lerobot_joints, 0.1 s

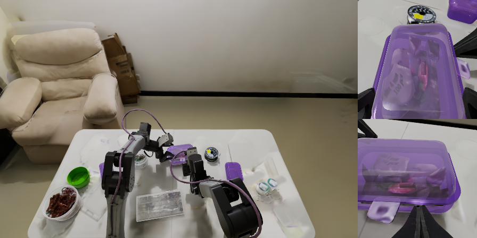R joints 18 103 41 28 5 3, 432 -73 75, 82 17 -55, 21 -98 0, 0. L joints -5 137 105 -42 58 60, 482 13 87, 7 -86 -51, -97 -18 16, 84. Camera -55 -18 911, 68 0 -73, 0 -100 0
{"right_j1.pos": 18.1, "right_j2.pos": 103.4, "right_j3.pos": 41.4, "right_j4.pos": 28.2, "right_j5.pos": 5.1, "right_j6.pos": 3.3, "right_grip.pos": 0, "left_j1.pos": -5.2, "left_j2.pos": 136.5, "left_j3.pos": 104.6, "left_j4.pos": -41.6, "left_j5.pos": 58.0, "left_j6.pos": 59.9, "left_grip.pos": 94}

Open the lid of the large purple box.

{"right_j1.pos": 18.1, "right_j2.pos": 103.8, "right_j3.pos": 41.8, "right_j4.pos": 27.6, "right_j5.pos": 5.2, "right_j6.pos": 3.5, "right_grip.pos": 0, "left_j1.pos": -5.0, "left_j2.pos": 137.0, "left_j3.pos": 105.3, "left_j4.pos": -44.4, "left_j5.pos": 58.9, "left_j6.pos": 59.9, "left_grip.pos": 85}
